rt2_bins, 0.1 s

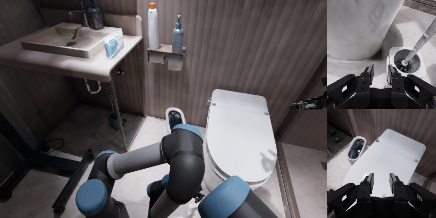R 425 -347 798, 56 39 -73, 57 -82 0, 30. L 275 -84 204, 33 -58 -75, -87 -49 0, 27. Camera -196 -1 1234, 71 21 -67, 28 -96 0

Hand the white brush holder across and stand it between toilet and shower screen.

0 128 128 128 128 128 128 166 127 128 128 128 128 128 175
